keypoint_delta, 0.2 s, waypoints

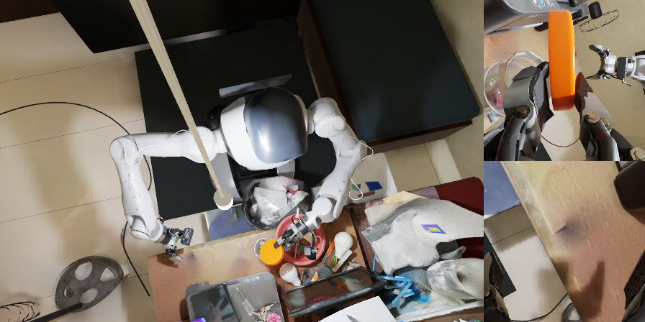R -257 1428 -29, 58 73 -37, -20 -31 -93, 120. L 149 1306 -20, -77 25 -59, -47 -84 26, 20. Camera 1550, 0 97 26, 100 0 0

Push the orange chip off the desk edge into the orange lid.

R500500500501502505499499496 L485494504507521499494489503
